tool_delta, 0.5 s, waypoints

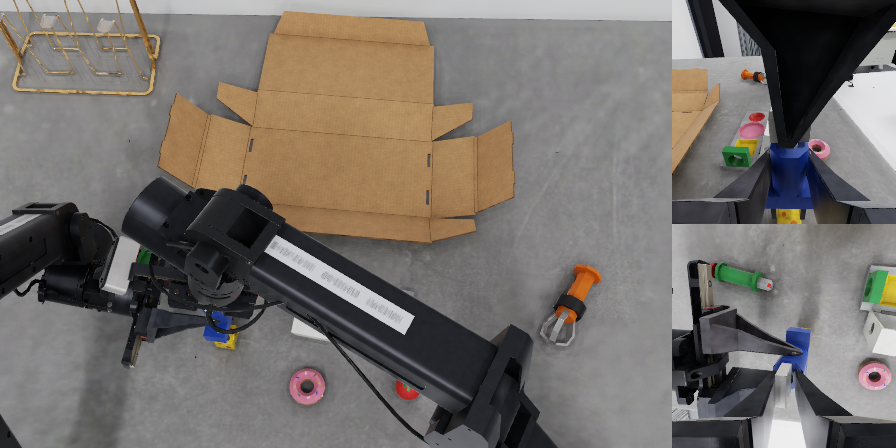R -133 697 257, -22 97 12, 97 23 -7, 14. L -138 731 258, 97 21 -13, -14 3 -99, 26. Camera 853, 1 89 45, 100 -1 0

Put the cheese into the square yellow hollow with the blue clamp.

R500497497501501388497 L498501500499499499474
